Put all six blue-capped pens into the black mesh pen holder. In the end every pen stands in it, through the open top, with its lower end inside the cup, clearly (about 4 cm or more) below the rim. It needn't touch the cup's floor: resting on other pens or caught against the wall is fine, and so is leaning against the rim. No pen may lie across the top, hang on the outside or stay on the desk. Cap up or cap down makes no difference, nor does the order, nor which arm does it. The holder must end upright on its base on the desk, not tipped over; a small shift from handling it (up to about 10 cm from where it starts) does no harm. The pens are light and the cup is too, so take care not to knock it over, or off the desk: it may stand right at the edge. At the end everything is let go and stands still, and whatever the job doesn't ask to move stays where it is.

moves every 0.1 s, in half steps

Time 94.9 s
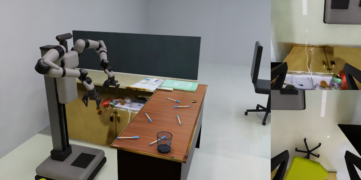C521 R420698682502600500595498470089e352610646 L447701770498600502405498531089e415611837

B505499501
B510498500
B515497500
B518496500
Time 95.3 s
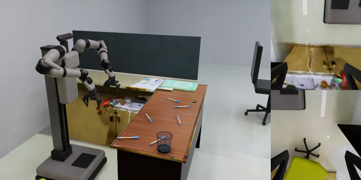C521 R422698681502600500595498470089e354610646 L449701769498600502405498531089e417611836

B519495500
B519495500
B518495500
B518495500
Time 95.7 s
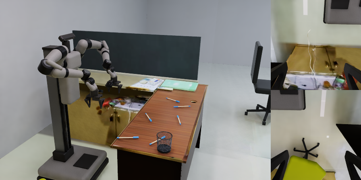C521 R426698679502600500595498470089e358610643 L453701766498600502405498531089e421611833

B518495500
B519495500
B519495500
B519495500
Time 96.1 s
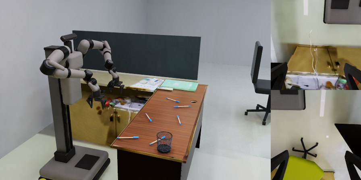C521 R430698677502600500595498470089e362610641 L457701764498600502405498531089e425611831

B519495500
B519495500
B519495500
B519495500
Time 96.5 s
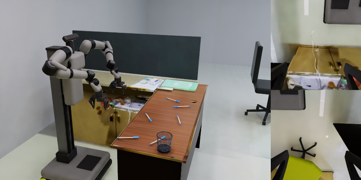C521 R435698674502600500595498470089e366610638 L461701762498600502405498531089e429611829

B519495500
B519495500
B519495500
B518495500
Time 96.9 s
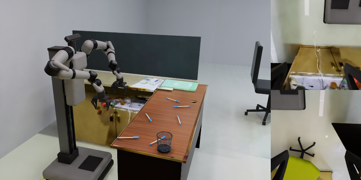C521 R439698672502600500595498470089e371610636 L466701759498600502405498531089e433611826

B518495500
B518495500
B519495500
B519494500
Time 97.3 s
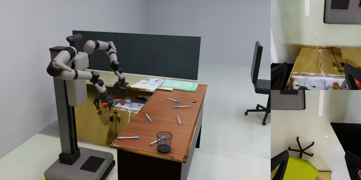C521 R443698669502600500595498470089e375610633 L470701757498600502405498531089e438611824

B519494500
B519494500
B519495500
B519495500
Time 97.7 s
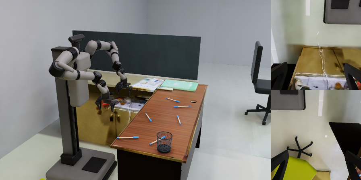C521 R448698666502600500595498470089e380610630 L475701754498600502405498531089e443611821

B519495500
B519495500
B519495500
B518495500
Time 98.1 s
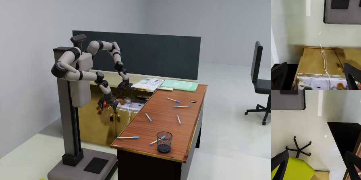C521 R452698664502600500595498470089e384610628 L479701751498600502405498531089e447611818

B518495500
B518495500
B519495500
B519495500
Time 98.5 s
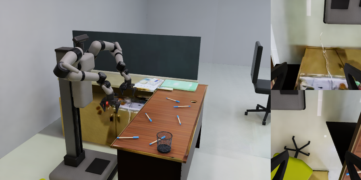C521 R457698661502600500595498470089e388610625 L483701749498600502405498531089e451611816

B519495500
B519495500
B519495500
B519495500
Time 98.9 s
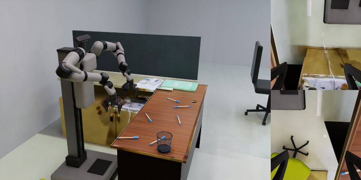C521 R461698659502600500595498470089e393610623 L488701746498600502405498531089e456611813

B519495500
B519495500
B519495500
B519495500
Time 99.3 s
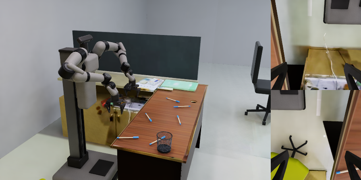C521 R465698656502600500595498470089e397610620 L492701744498600502405498531089e460611811

B519495500
B518495500
B518495500
B518495500
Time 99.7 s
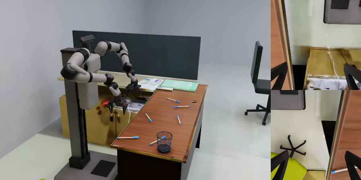C521 R470698654502600500595498470089e402610618 L496701741498600502405498531089e464611808

B519495500
B519494500
B519494500
B519494500
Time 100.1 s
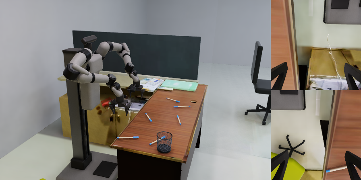C521 R473698651502600500595498470089e405610615 L500701739498600502405498531089e468611806

B519495500
B519495500
B519495500
B519495500
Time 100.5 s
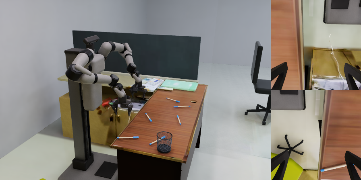C521 R478698648502600500595498470089e410610613 L505701736498600502405498531089e473611803

B519495500
B519495500
B518495500
B518495500
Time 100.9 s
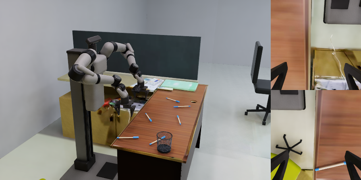C521 R483698646502600500595498470089e415610610 L509701733498600502405498531089e477611800

B518495500
B519495500
B519495500
B519495500
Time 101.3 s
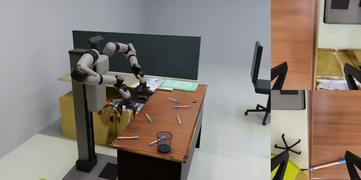C521 R487698643502600500595498470089e419610608 L514701731498600502405498531089e481611798

B519495500
B519495500
B519495500
B519495500
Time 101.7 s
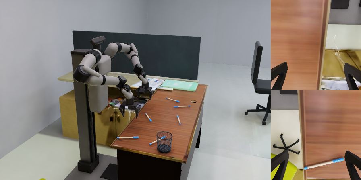C521 R491698641502600500595498470089e423610605 L518701728498600502405498531089e486611795

B519495500
B519495500
B519495500
B518495500
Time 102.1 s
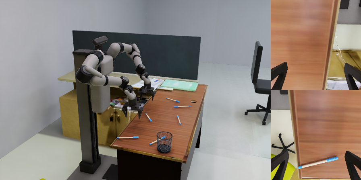C521 R496698638502600500595498470089e428610602 L523701726498600502405498531089e490611793

B518495500
B518495500
B519494500
B519494500
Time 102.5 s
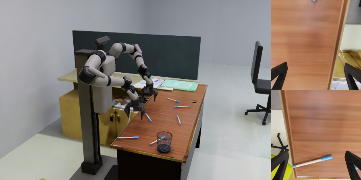C521 R500698636502600500595498470089e432610600 L527701723498600502405498531089e494611790

B519494500
B519495500
B519495500
B519495500
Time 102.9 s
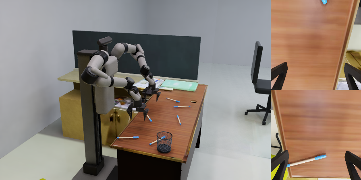C521 R504698633502600500595498470089e436610597 L531701721498600502405498531089e499611788

B519495500
B519495500
B519495500
B519495500
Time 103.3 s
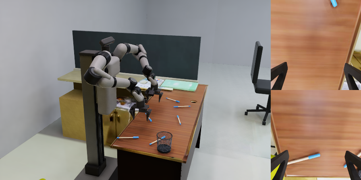C521 R509698631502600500595498470089e441610595 L535701718498600502405498531089e503611785

B518495500
B518495500
B518495500
B519495500
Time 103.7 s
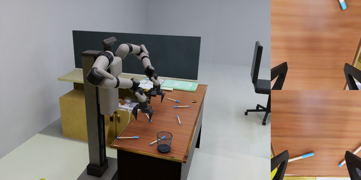C521 R513698628502600500595498470089e445610592 L540701716498600502405498531089e507611783

B519495500
B519495500
B519495500
B519495500
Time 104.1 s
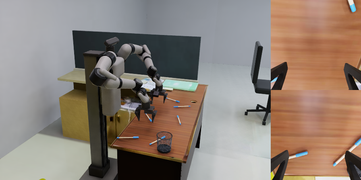C521 R517698626502600500595498470089e449610590 L544701713498600502405498531089e512611780

B514496500
B509497500
B505498500
hold
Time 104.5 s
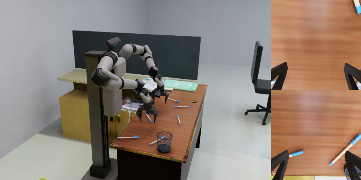C521 R520698624502600500595498470089e452611588 L546701712498600502405498531089e514611779

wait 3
R501502497e504502501
R508510493499506503500e513504502
R516522484499512504500e530510503
R527530481498516507500e544512507
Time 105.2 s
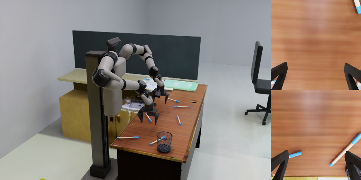C521 R521700623500600499594500466089e454611589 L547701712498600502405498531089e514611779

R534534476497520509500e558514510
R543534477494522508500e568514516
R549530476492522509500e575510522
R550526479490524509500e579506529
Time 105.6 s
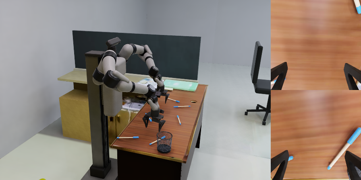C521 R528708617491600497587506451089e467614591 L547701712498600502405498531089e514611779

R554518480486524509500e581502536
R554508484485522507500e581496543
R555500488485522505500e574492547
R551492490484522503500e566490548
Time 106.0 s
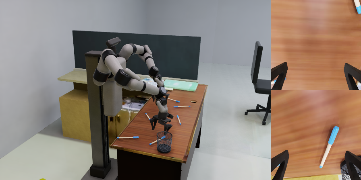C521 R537711612483598490576506435089e482614599 L547701712498600502405498531089e514611779

R547486495486518502500e557490546
R537486498488514502500e545490542
R529486499490510501500e534490533
R516490499494506500500e520494521
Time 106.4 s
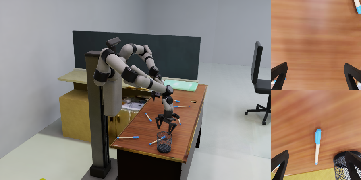C521 R545708611480597484568502426089e492612607 L547701712498600502405498531089e514611779

R508496499e507496508
hold
R499502496
hold
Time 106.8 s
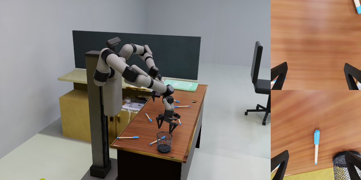C521 R546708611480597483567501426089e492612608 L547701712498600502405498531089e514611779

hold
hold
hold
R493520492500502500460
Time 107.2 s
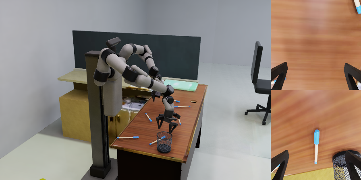C521 R546708611480596482567500426081e493612608 L547701712498600502405498531089e514611779

R487542485500502500460
R481556487501504502462
R483558487501504502482
R493540492
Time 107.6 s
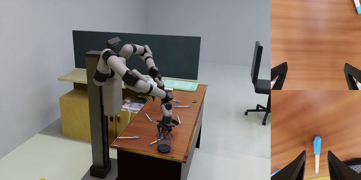C521 R542718608478596482565501424034e492618607 L547701712498600502405498531089e514611779

R501522497
R506506500501498496466
R506504500501498496466
R503504503502498499481e503496503
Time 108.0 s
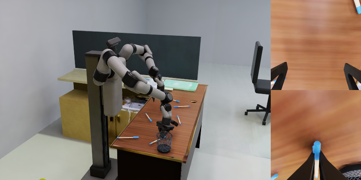C521 R542719608479596483565501424007e492619607 L547701712498600502405498531089e514611779

R504502499501498497495e504496505
R506502498499500498494
R504502499499500498494
R506474506
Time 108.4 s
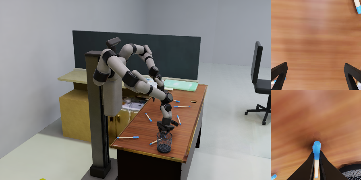C521 R542719608479596482565500424007e493619607 L547701712498600502405498531089e514611779

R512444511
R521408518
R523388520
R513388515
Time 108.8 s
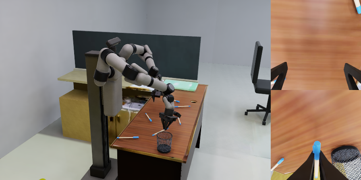C521 R546705610480596482566499425007e492609609 L547701712498600502405498531089e514611779

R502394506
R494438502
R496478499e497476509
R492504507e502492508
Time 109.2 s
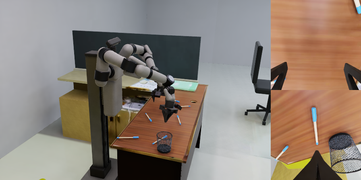C521 R547691610481596482565499424000e490599611 L547701712498600502405498531089e514611779

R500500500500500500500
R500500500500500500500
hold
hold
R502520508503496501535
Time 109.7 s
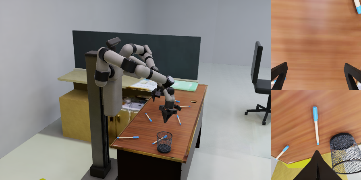C521 R546693610480596482566500425004e491600611 L547701712498600502405498531089e514611779

R506540511503494501535
R501534508501494502527
R502532506500494500507
R508528504499494498500
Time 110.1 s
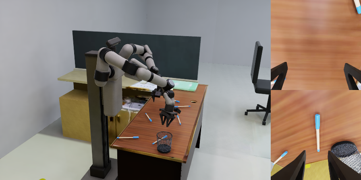C521 R547699612480596483568501427034e492603611 L547701712498600502405498531089e514611779

R506530506
R504520505
R507514502500496500500
R509512501e508500510
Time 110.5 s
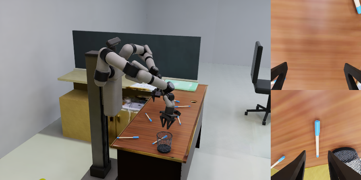C521 R547703613480596482570501428034e493606611 L547701712498600502405498531089e514611779

R506514506500496500500
R500514506
R504510505
R503512501500498500500
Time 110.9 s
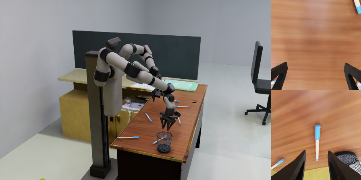C521 R548706613480596482571501429034e495607613 L547701712498600502405498531089e514611779

R505512503
R503510503499496498500
R503506501
hold
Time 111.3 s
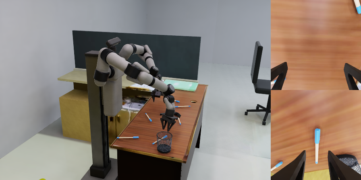C521 R548708614481596482571501430034e495608613 L547701712498600502405498531089e514611779

hold
hold
R496522495
R491544490
R484558489
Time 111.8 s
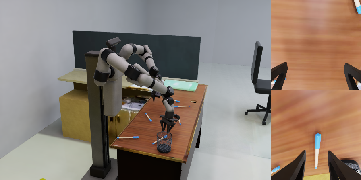C521 R548711614482597482573501431035e496611612 L547701712498600502405498531089e514611779

R486558483
R492538488
R494524494
R499510498500500500466
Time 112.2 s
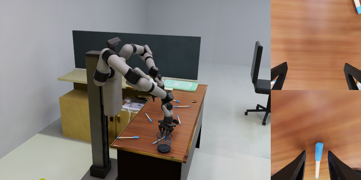C521 R546719611481596482572501431027e496616611 L547701712498600502405498531089e514611779

R503506497499500498466
R497500503500502500481
R496498501500502500495
R496496501500502500494
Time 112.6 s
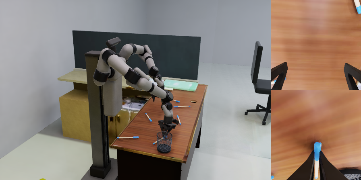C521 R546719611482596481572500431007e496616611 L547701712498600502405498531089e514611779

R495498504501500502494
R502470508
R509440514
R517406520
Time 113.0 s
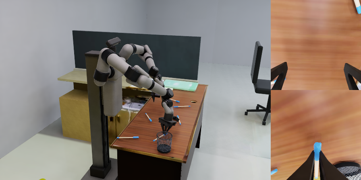C521 R547712613481596480573500432007e495611612 L547701712498600502405498531089e514611779

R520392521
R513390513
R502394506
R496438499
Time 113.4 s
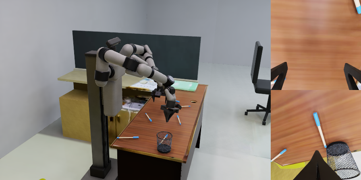C521 R550692615483596480573499432000e493599614 L547701712498600502405498531089e514611779

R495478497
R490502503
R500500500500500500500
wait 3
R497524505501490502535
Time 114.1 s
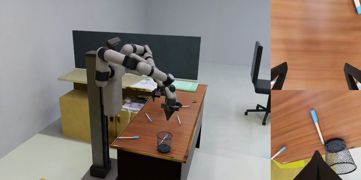C521 R551691614484596479574498432004e492597615 L547701712498600502405498531089e514611779

R498546507501478502535
R493538504501484504527
R496532508503484503507
R504530507502482499500
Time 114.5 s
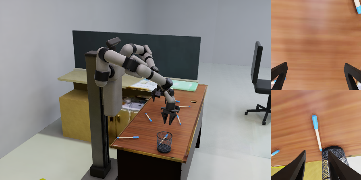C521 R550697615485597479580500441035e493599614 L547701712498600502405498531089e514611779

R497534505501484502500
R496524506501490502500
R500518506500490500500
R503516503500490500500
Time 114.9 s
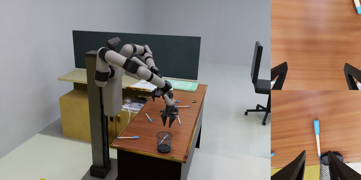C521 R550702615486597478585501448035e493601614 L547701712498600502405498531089e514611779

R501518504500490500500
R499516504500492500500
R501514502498492501500
R501512502498492501500
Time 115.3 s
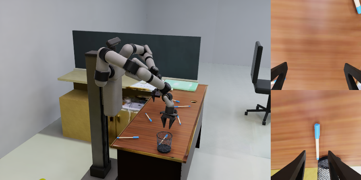C521 R550705616486596477588501453035e494603614 L547701712498600502405498531089e514611779

R501514504500494500500
R500512500500494500500
R500508500
hold
